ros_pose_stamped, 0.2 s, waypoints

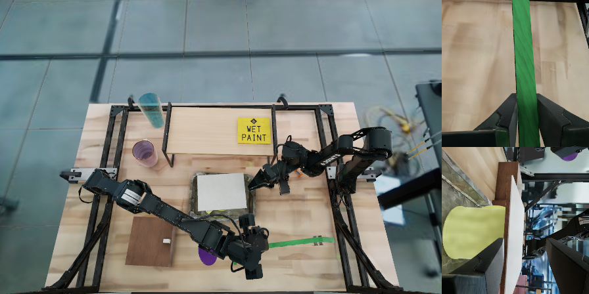R -29 -105 118, -49 86 -16, -8 14 99, 34. L -227 -134 112, 6 -72 -69, -100 -9 1, 14. Camera -300 -7 1038, 42 1 -91, 0 -100 -1
right_pose: {position: {x: -0.0290, y: -0.1047, z: 0.1179}, orientation: {x: 0.193, y: -0.736, z: -0.627, w: 0.166}}
right_gripper: {position: 0.0338}
left_pose: {position: {x: -0.2270, y: -0.1342, z: 0.1123}, orientation: {x: 0.681, y: -0.617, z: 0.289, w: 0.268}}
left_gripper: {position: 0.0140}

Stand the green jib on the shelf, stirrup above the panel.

right_pose: {position: {x: -0.0288, y: -0.1047, z: 0.1178}, orientation: {x: 0.193, y: -0.737, z: -0.627, w: 0.166}}
right_gripper: {position: 0.0344}
left_pose: {position: {x: -0.2595, y: -0.0978, z: 0.2050}, orientation: {x: 0.624, y: -0.659, z: 0.269, w: 0.322}}
left_gripper: {position: 0.0000}
